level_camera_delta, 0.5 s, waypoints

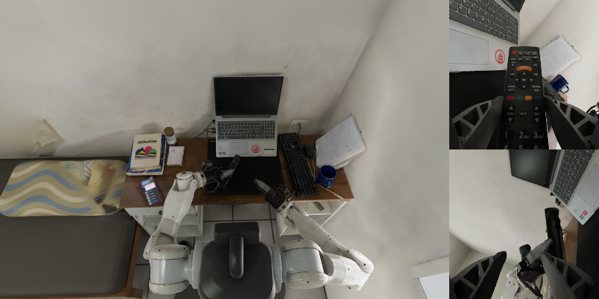R 149 1072 537, -71 -24 66, -1 94 34, 45. L 25 1127 636, 87 24 43, 48 -64 -60, 47. Camera 1239, 0 83 56, 100 0 0

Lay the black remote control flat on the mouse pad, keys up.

R500501499500500500501 L512523501519519553485
